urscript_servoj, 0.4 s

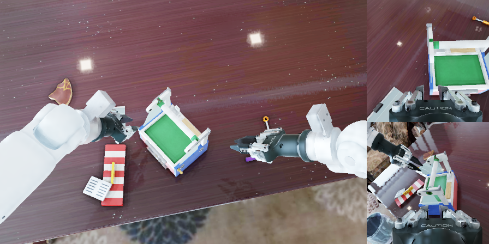R joints 35 17 -90 109 95 -19 -17, 459 -143 209, 36 69 -63, 62 -68 -40, 22. L joints -31 -48 83 -83 -73 31 19, 586 94 132, 27 -45 -85, -87 -49 -2, 29. Camera 183 38 1148, 35 -7 -93, -19 -98 0
servoj([0.6178, 0.2894, -1.5753, 1.9014, 1.6649, -0.3336, -0.2958]) # right
rq_move(199) # right
servoj([-0.5449, -0.8352, 1.4529, -1.4560, -1.2661, 0.5436, 0.3354]) # left
rq_move(181) # left

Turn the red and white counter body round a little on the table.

servoj([0.6289, 0.1043, -1.6109, 2.0065, 1.4302, -0.2829, -0.3667]) # right
rq_move(198) # right
servoj([-0.5413, -0.8215, 1.5014, -1.4845, -1.3394, 0.4628, 0.2676]) # left
rq_move(178) # left
